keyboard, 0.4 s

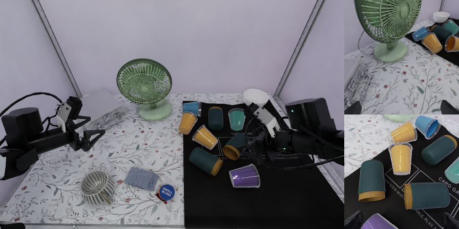R 236 436 353, -47 67 58, 74 -5 67, 90. L -273 416 412, 62 31 72, 75 3 -66, 89. Camera 598, -1 67 74, 100 2 0

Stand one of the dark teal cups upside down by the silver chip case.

R> a46 f28 s12 k2 q5 x1 L> d58 r18 s14 k5 e21 x1
